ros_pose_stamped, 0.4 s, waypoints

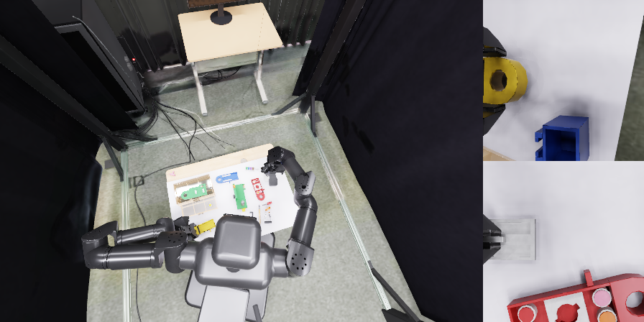R 507 -174 42, 0 0 -100, -15 99 0, 5. L 97 253 56, 11 -22 -97, 87 49 -1, 52. Camera 66 -6 1294, 38 2 -92, 8 -100 2
right_pose: {position: {x: 0.5070, y: -0.1736, z: 0.0424}, orientation: {x: 0.074, y: -0.997, z: -0.002, w: 0.000}}
right_gripper: {position: 0.0052}
left_pose: {position: {x: 0.0973, y: 0.2532, z: 0.0555}, orientation: {x: 0.499, y: 0.858, z: -0.065, w: 0.105}}
left_gripper: {position: 0.0515}

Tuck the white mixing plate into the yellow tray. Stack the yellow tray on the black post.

right_pose: {position: {x: 0.5068, y: -0.1737, z: 0.0421}, orientation: {x: 0.074, y: -0.997, z: -0.002, w: 0.001}}
right_gripper: {position: 0.0000}
left_pose: {position: {x: 0.1928, y: 0.1446, z: 0.1284}, orientation: {x: 0.293, y: 0.950, z: -0.034, w: 0.102}}
left_gripper: {position: 0.0105}
